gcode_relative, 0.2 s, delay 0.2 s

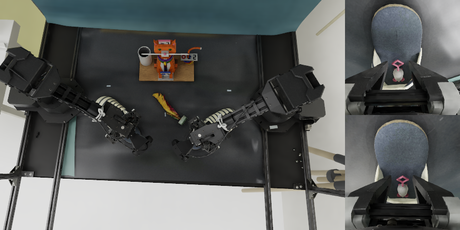R -124 -169 30, 21 -28 -94, 81 59 0, 38. L -104 183 37, 22 26 -94, -74 67 1, 37. Camera -269 -23 943, 23 0 -97, 4 -100 1

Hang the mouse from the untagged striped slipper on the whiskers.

T1 G91 G1 X1.2 Y0.3 Z3.0 A0.4 B0.3 C-0.4 S8.1
T2 G91 G1 X-0.1 Y0.0 Z0.4 A0.0 B-0.1 C-0.1 S36.7
